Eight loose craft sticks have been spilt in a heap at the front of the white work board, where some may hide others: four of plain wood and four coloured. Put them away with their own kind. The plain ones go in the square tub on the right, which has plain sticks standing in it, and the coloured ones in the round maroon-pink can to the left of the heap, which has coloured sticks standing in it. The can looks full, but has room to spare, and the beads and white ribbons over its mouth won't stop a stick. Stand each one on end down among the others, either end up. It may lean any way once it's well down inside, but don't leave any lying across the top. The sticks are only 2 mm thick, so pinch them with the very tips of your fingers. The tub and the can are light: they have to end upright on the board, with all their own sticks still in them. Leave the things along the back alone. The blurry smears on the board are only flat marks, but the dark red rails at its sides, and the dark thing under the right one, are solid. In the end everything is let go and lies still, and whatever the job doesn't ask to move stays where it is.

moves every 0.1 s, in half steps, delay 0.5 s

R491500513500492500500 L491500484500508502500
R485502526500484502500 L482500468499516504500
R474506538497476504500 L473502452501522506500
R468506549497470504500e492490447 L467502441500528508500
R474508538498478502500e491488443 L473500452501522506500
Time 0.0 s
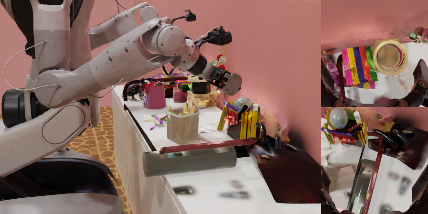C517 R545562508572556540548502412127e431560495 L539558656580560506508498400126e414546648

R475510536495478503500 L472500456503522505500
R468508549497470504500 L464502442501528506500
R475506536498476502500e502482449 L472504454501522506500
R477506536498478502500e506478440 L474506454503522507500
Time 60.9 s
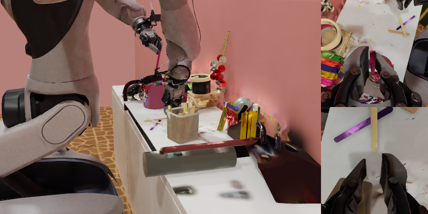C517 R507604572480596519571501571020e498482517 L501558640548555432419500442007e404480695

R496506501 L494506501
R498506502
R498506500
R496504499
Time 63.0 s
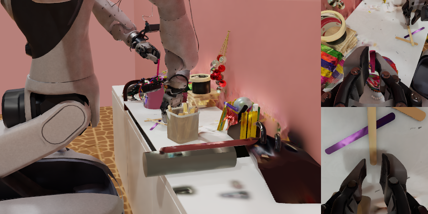C517 R505613574480596518571501571020e498489521 L500571643561543433427498432007e407486695

R502502500500500500495 L500510500502500498514
R502502500500500500495 L500504500502500498514
R500500498500500500494 L500500498500502500509
R498500498500500500494
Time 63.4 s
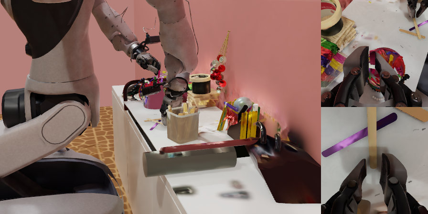C517 R505615574480596518571501571020e498491521 L500582644561543433427498432007e413490693

R500500498500500500494
R500500498500500500495
R500500500500500500495
R500500500500500500495
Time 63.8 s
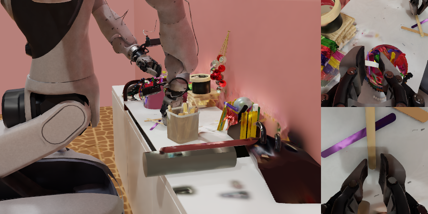C517 R506615574481596518571501571015e498491521 L500583644561544434427499432020e414491693

R500500500500500500495
R500500500500500500495
R500492500500500500507 L500490502504500503500
R500484500 L497482504509500508500
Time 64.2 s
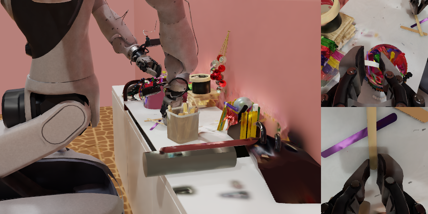C517 R506615574480596518571501571009e498491521 L500583644560544433426499432020e414491693

R504468503 L495464507514498513500
R504458503 L495452507517500516500
R503456505e504472478 L497444506518500514500
R504458503e502476478 L497444506518500514500
R503474507 L498464502509500508500
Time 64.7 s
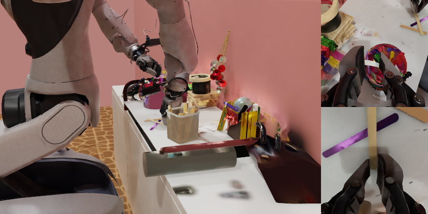C517 R505614573480596518570501571009e498490521 L500582645559548435426499433020e412489694

R503490505 L504482499
R500496502
R502496502
R502496502
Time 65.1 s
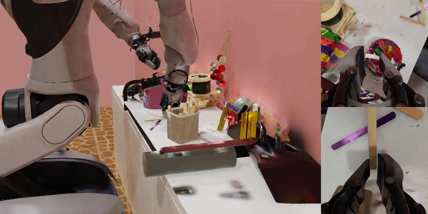C517 R505606573480596518571502571009e498485518 L497574647551564443427498432020e406483695

R503498505
R502498502
hold
hold
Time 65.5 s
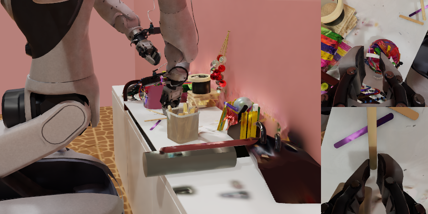C517 R505605573480596518570501571009e498483517 L498572647552564443427499432020e404481695

hold
R505478493497498495500
R509458485491496492500
R517426475487492485500
R519404465481490480500
R522396459480488476500
R525398456480486476500e474414475
R526412450481486474500e472428474
R528422452483488472500
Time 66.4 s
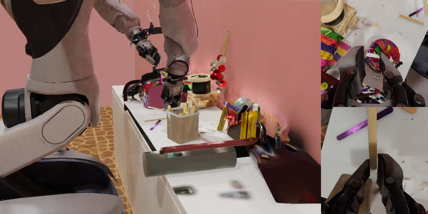C517 R507597570486598512569501572009e497475516 L498572647552564443427499432020e404481695

R524440452479488471500
R526454452479488471500
R521468455479486471500
R520474459479486471500
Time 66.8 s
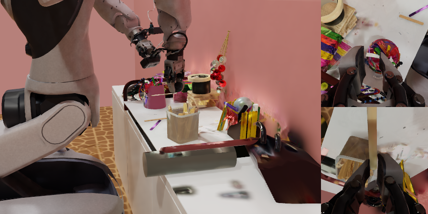C517 R513577561504600496563501578009e492458514 L498572647552564443427499432020e404481695

R515482466481488472500
R514484470481488470500
R509486473481486470500
R507488477481486470500e492502533
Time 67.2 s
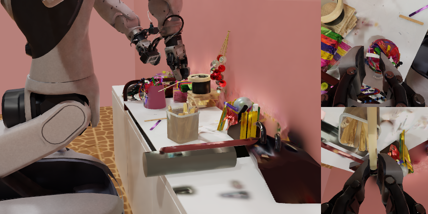C517 R518566552526595483555499583009e486448515 L498572647552564443427499432020e404481695

R506492481483488470500e500512533
R501498486485488471500
R500498488485488473500
R501498486486488477500
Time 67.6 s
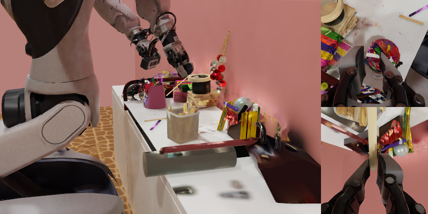C517 R521562546548584475548499588009e482445522 L498572647552564443427499432020e404481695

R500500488489490482500e519530506
R500500488489492482500e524534505
R496504489492492480500
R498502489491492482500
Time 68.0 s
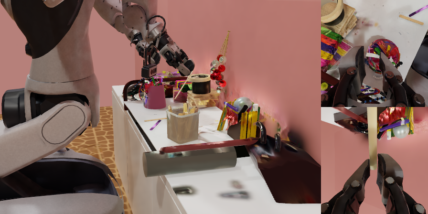C517 R523559543568567471540498592009e481447529 L498572647552564443427499432020e404481695

R498504491495496493500
R498504498
hold
hold
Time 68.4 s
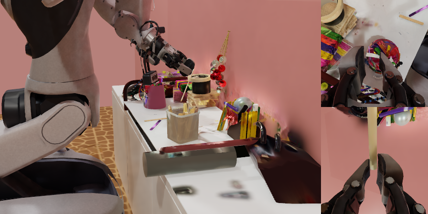C517 R524558542580553472534498594009e482451533 L498572647552564443427499432020e404481695

hold
hold
hold
hold
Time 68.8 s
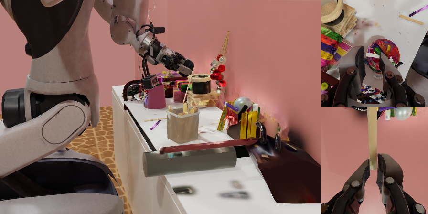C517 R524558541582550473532499595009e483455537 L498572647552564443427499432020e404481695

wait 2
R500516498 L500500500502504500500
R500532498 L500500498504510503500
R500554498 L502500500507514505500
R500568500 L502498500509518506500
R498546498 L504498501506512503500
R496546499e518550501 L504498503506512501500
R497560504e520568502 L500502502509518504500
R494548501 L504500501506512503500
R496538501 L504498501506512503500
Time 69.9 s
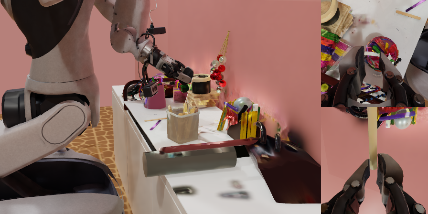C517 R524568540583550473532499595009e485462539 L497572646543569441421498439020e406481695

R497544504 L500500502509518506500
R496540501 L505506476513524505495
R498524500 L507514454515528505495
R502510500500500500514 L504516436511526504500
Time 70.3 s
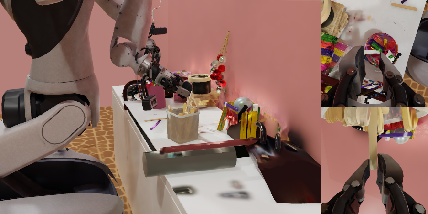C517 R522578541582550473532499595009e488473541 L497572647537572441416499446020e409481695

R502502500500500500512 L505518432512522502500
R502500500500500500507 L502522429511522504500
R502500500e505506493 L500514449506516503500
R500490502501500504500e507488485 L501514451506514501500
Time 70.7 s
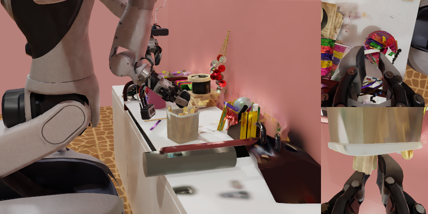C517 R522585541582550473532499595011e488480542 L497574641522579443407499462016e417482693

R495482503502502509500 L503522444510518502500
R497474504504500511500 L500522427510522502500
R499482504505500507500 L501516453508514502500
R498472500504500511500 L501522455508514502500
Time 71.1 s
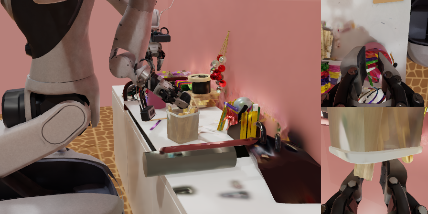C517 R522585541582550473531500595020e489479542 L498577629514582445404499474016e427483690

R492464498506500520500 L502532447510518502500
R496452499508500520500 L498534435510522502500
R498466502506500513500 L500526459508514502500
R498468487507500516500 L499530461510516500500
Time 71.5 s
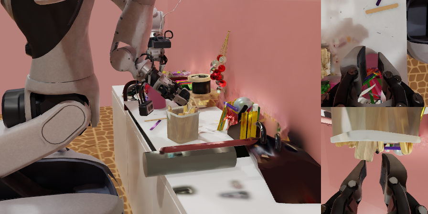C517 R521582541579555474532500595020e490473538 L498581618507586449401499485016e437485686

R493466472511500527500 L503542456514522501500
R501464474508502520500e494444417 L499536455510520500500
R503466462508502522500e488450404 L501542464513522498500
R495470450512500533500 L499554463516528499500
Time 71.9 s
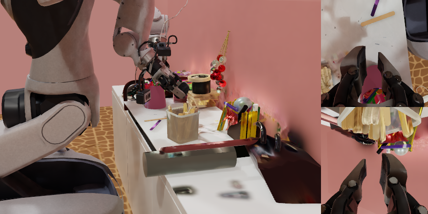C517 R520575540571566476532500595020e489461529 L499586607501589454400499497016e446488679

R502464439511504529500 L496554456516530499500
R504468450510504524500 L498548467515526497500
R502474460508502520500 L501540476513520498500
R507482477504502509500 L498524487506510501500
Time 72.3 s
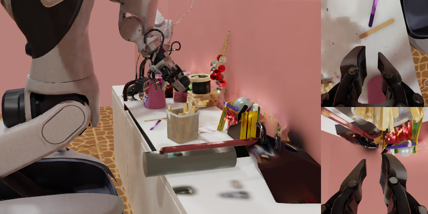C517 R518571535556581481531501595020e487451514 L500594600496593463401500511016e455492670

R505486483503502507500 L500520490
R501488482504500509500 L500522492e512498478
R506486479504502509500 L497522485e513496476
R505488483502502509500 L501516494
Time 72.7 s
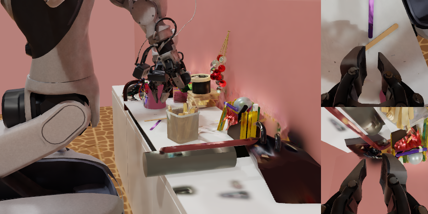C517 R517566525538591487531501595020e482443496 L500603592492596474404500529016e462496659

R507488485503502505500 L501514494
R507490487503502505500e489498473 L498514491
R505490487503502505500 L498514491
R504490489503500505500 L500514492
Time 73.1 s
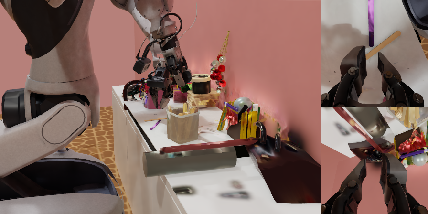C517 R517564521531594489531501595020e478441489 L500607590491596474405499530016e464497654

R503492493 L499510496e509494487
R507494497 L496506497e508488489
R504496499
R504496499
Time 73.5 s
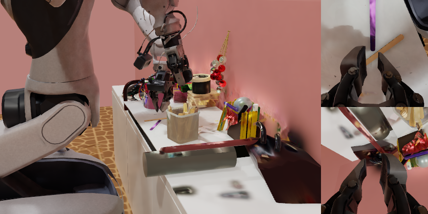C517 R517562518526596491532501595020e476440484 L500609588491596475405499530016e465498651

R504498499e498494508
R504498499e498494508
R504498499
hold
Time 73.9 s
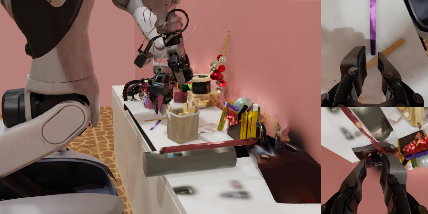C517 R517562517525596491532501595020e475440483 L500610588491596475405499530016e466498650

hold
hold
L500508498
L498516498
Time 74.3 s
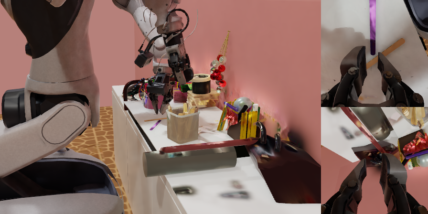C517 R517562517525596491532501595020e475439484 L500610587491596475405499531016e466498650

L496524497
L494526497
L496522497
L496518499
L498512500
L498510500
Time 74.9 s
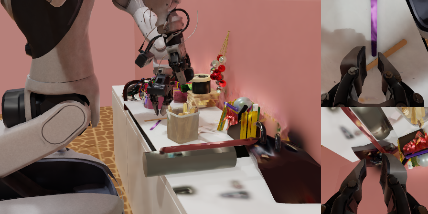C517 R517562517525596491532500595020e475439484 L500613587491596475405499531016e466499648

L498506500500500500495
L498504502500500500495
L498504500500500500495e505492495
L498504500500500500495e505492495
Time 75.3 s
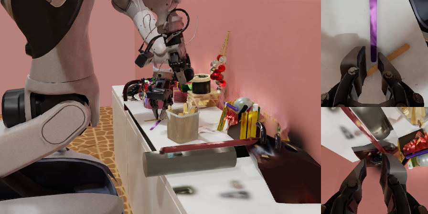C517 R517562517525596491532500595020e475439484 L500616587491596475405499531016e466501647

L500500502500500498495
L500500502500500498495
L498500500500500500495
L500500500500500500495
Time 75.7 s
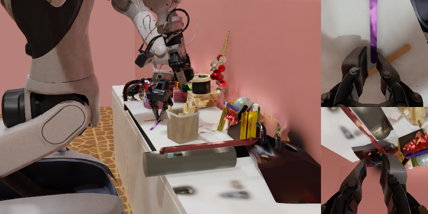C517 R517562517525596491532500595020e475439484 L499617587491596474405499530010e466501647

L500492500500500500507
L500484500
L500472500
L502462500
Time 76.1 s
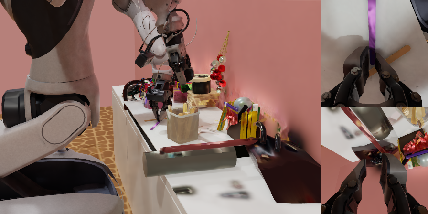C517 R517562517525596491532500595020e475439484 L500617587491596475405500531007e466500646

L502458498
L502460498
L500476500
L502490500
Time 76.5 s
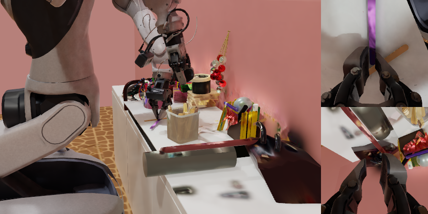C517 R517562517525596491532500595020e475439484 L499613587491596475405499531007e467498648

hold
hold
hold
R500500500500498502500 L499480514506502499500
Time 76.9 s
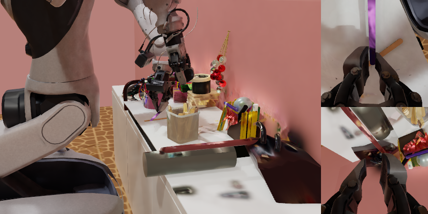C517 R517562517525596491532500595020e475439484 L500607587491596475405500531007e467494650

R498500500501496504500 L499460526511504496500
R500500498501494504500 L501444535514506492500
R500500500501492504500 L499440538518506493500
R500500500501492504500 L499438538518506493500
L499458524511506496500
R500506512502496502500 L499460528511506496500
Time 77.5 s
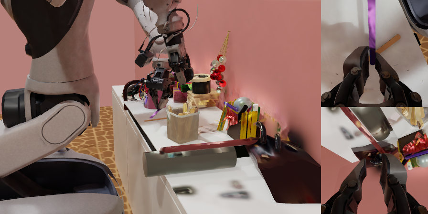C517 R517562517524597492530501596020e475439484 L499602590493598480405499532007e467489652

R497514526501492504500 L496452540516506493500
R494518531501490504500 L499442547516506491500
R494514521499494504500 L499462528509504496500
R492522533499494504500 L499466535511506496500
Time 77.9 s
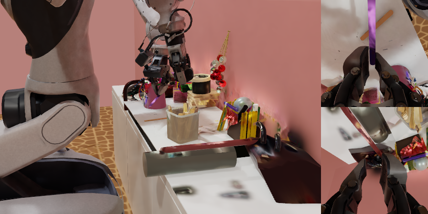C517 R517562517522597493526501597020e475439484 L500592596496599490407500536007e466479655

R490532553501492504500 L496460550516506493500e486450508
R488538563501490506500 L499452557518506491500e482442509
R492526543501494504500 L499468538513504494500
R492526543501494504500 L498474540513506494500
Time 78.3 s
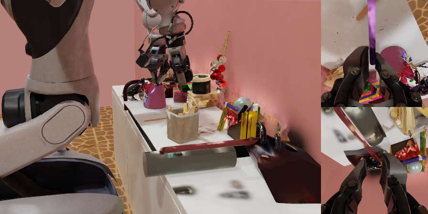C517 R517565523520598495521501598020e479442488 L499582605500600501408500540007e464469658

R489532555501492504500 L497472556518508491500
R487538565501490506500 L498466565521508488500
R490524541499494504500 L497480536511504494500
R490524541499494504500 L496486530511504494500
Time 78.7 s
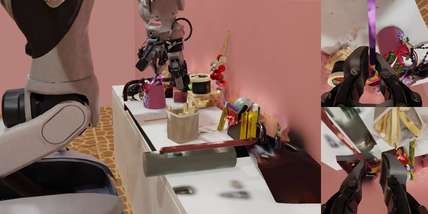C517 R516570533517598496517501599020e484446495 L499574614505599511410500543007e461462660

R490532553501490504500 L498484542518508489500e494470489
R485540564501488506500e525544541 L497482548521510488500e494468489
R490526539501494506500 L498490530514506492500
R490526543501492506500 L498494522513504494500
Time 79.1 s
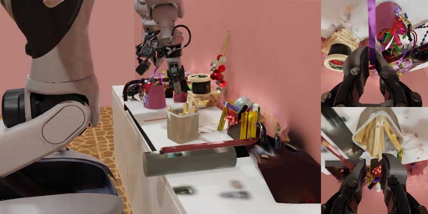C517 R514575542515599497513501599020e488451501 L499569623511597521412500547007e459457661

R490532553500486508500 L499490528518508489500
R483538566500484510500 L496488532521510488500
R492524539501492506500 L496494520511506494500
R492524539500488508500 L497496516512506492500
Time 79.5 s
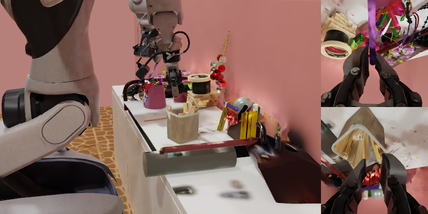C517 R513581552512599498507501600020e492457509 L499566631519593531414501551007e457452660

R490534551498482510500 L500492520517506487500
R485540564500478512500 L494494521521508488500
R490526539500486508500 L497496514511506494500
R495526538498488508500 L496500509511506494500
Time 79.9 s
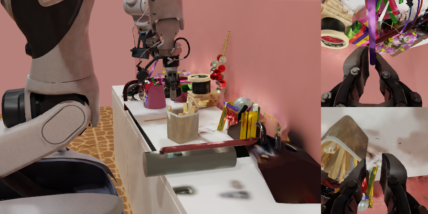C517 R511587562508600499499501600020e494463517 L499564636527587541417500555007e458451658

R490534551498482512500 L499496514517508487500
R486540562498480512500 L495498513519510487500
R493526535499488506500 L494502509511506494500
R494526533498486508500 L494502509512506492500e517494454
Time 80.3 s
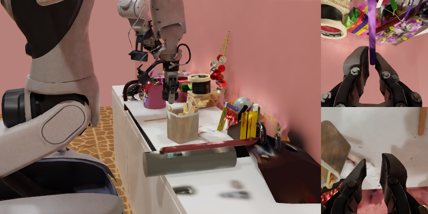C517 R510593571501600499486501599020e494470526 L499562640536580549419501559007e460451655

R493530537496480511500e492560531 L498498512517508487500e523494435
R492532543496482509500e490566531 L497494514519508487500
R490522529498492508500 L498498510512504492500
R491516525 L497502507512506492500e517502442
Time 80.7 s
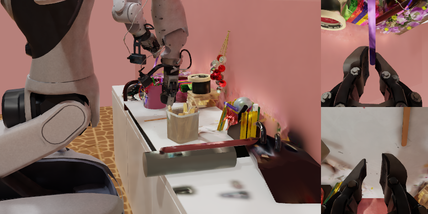C517 R508598582495600498475500597020e492478534 L499561642545571555422501563007e462451651

R496516520 L498498510515508487500e519504422
R495516517e497534504 L500494512517510487500
R496514511e501530494 L498498510512506492500
R489510514 L495502505509504494500e509510443
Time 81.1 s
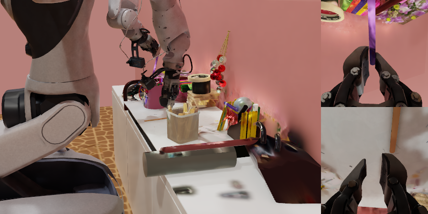C517 R508604589488599495464501593020e490487540 L499560645554559560425502566007e466452640

R491510513 L497500506510506492500e508510428
R494510511 L503496507512508490500
R494510509 L502496511512504490500
R496510509e498524498 L498500508510504490500e505524454
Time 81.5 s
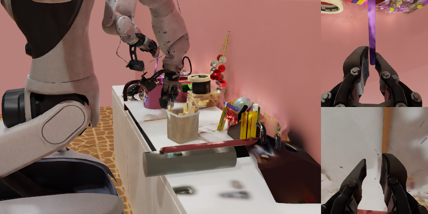C517 R508606592489599494463501593020e489492542 L499559646561550562428502570007e469454630

R497508506e501522494 L499500504507504493500e501514453
R491504504
R496502499
R496502497
